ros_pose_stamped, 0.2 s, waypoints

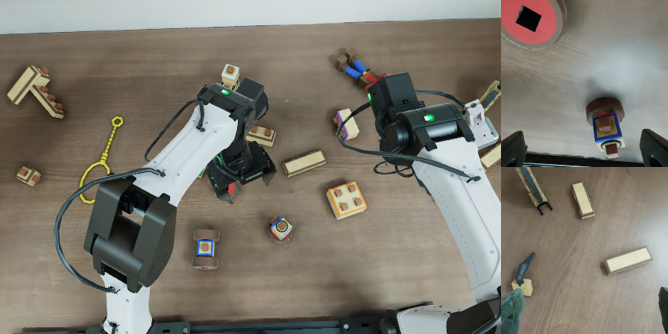R 293 -314 223, 20 -68 -71, -96 -27 -1, 85. L 281 28 98, -28 -19 -94, 40 -91 6, 73. Camera 29 31 896, 35 -1 -94, -3 -100 0
right_pose: {position: {x: 0.2930, y: -0.3141, z: 0.2232}, orientation: {x: 0.737, y: -0.559, z: 0.305, w: 0.228}}
right_gripper: {position: 0.0850}
left_pose: {position: {x: 0.2807, y: 0.0283, z: 0.0975}, orientation: {x: 0.965, y: 0.196, z: -0.160, w: 0.065}}
left_gripper: {position: 0.0726}

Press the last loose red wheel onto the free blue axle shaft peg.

right_pose: {position: {x: 0.2933, y: -0.3140, z: 0.2231}, orientation: {x: 0.737, y: -0.559, z: 0.306, w: 0.227}}
right_gripper: {position: 0.0856}
left_pose: {position: {x: 0.2970, y: 0.0597, z: 0.1019}, orientation: {x: 0.988, y: 0.137, z: -0.060, w: 0.021}}
left_gripper: {position: 0.0732}
